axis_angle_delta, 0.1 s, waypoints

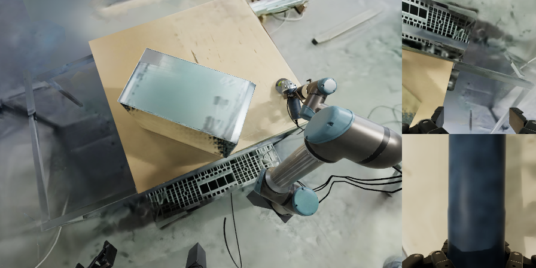R 382 -752 42, 30 -16 -94, 48 88 0, 66. L 379 357 424, 48 -1 -88, 2 100 0, 88. Camera 306 7 1075, 22 -19 -96, -65 -76 0

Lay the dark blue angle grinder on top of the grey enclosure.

right position: 0.0 0.1 2.5; rotation: -0.74 -0.58 0.33 0.3; gripper: 2.6
